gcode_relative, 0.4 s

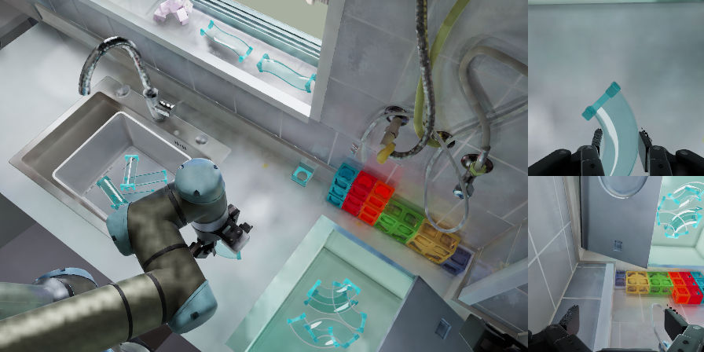R 377 -285 628, 48 -3 -87, 1 100 -3, 88. L 342 200 304, -1 0 -100, -100 10 1, 39. Camera 166 -47 1156, 39 27 -88, 56 -83 0

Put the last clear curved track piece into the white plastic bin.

T2 G91 G1 X5.4 Y-81.9 Z59.8 A-0.4 B2.9 C-8.3 S0.0
